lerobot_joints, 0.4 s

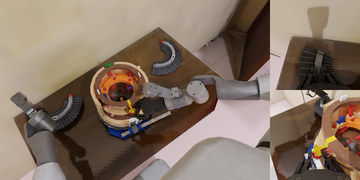R joints -1 77 -36 -121 50 7 12, 355 -138 192, 50 70 -50, 81 -58 0, 23. L joints -46 6 33 -40 -53 32 34, 677 183 58, 66 13 -74, 19 -98 0, 16. Camera 130 48 901, 37 -31 -88, -65 -76 0
{"right_j1.pos": -1.4, "right_j2.pos": 77.0, "right_j3.pos": -36.4, "right_j4.pos": -121.0, "right_j5.pos": 50.4, "right_j6.pos": 6.5, "right_j7.pos": 11.6, "right_grip.pos": 32, "left_j1.pos": -46.2, "left_j2.pos": 5.6, "left_j3.pos": 33.4, "left_j4.pos": -40.2, "left_j5.pos": -53.0, "left_j6.pos": 32.3, "left_j7.pos": 34.0, "left_grip.pos": 22}

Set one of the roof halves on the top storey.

{"right_j1.pos": -4.3, "right_j2.pos": 82.0, "right_j3.pos": -36.6, "right_j4.pos": -121.6, "right_j5.pos": 52.1, "right_j6.pos": 1.1, "right_j7.pos": 11.0, "right_grip.pos": 51, "left_j1.pos": -42.4, "left_j2.pos": 9.6, "left_j3.pos": 30.3, "left_j4.pos": -60.1, "left_j5.pos": -56.6, "left_j6.pos": 43.0, "left_j7.pos": 41.2, "left_grip.pos": 0}
